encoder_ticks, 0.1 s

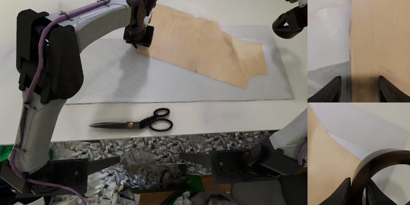R joints -28 130 115 -63 -16 -48, 456 -497 110, 31 15 -94, 38 -92 -2, 16. L joints -33 147 124 -48 -6 -17, 484 13 18, 32 -8 -94, -27 -96 0, 40. Camera 54 -1 555, 29 -4 -96, -6 -100 2
1733,3523,3352,1337,1868,1498,16,1668,3720,3460,1496,1979,1855,40

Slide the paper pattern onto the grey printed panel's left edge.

1733,3523,3352,1337,1868,1498,0,1669,3723,3457,1501,1980,1857,39
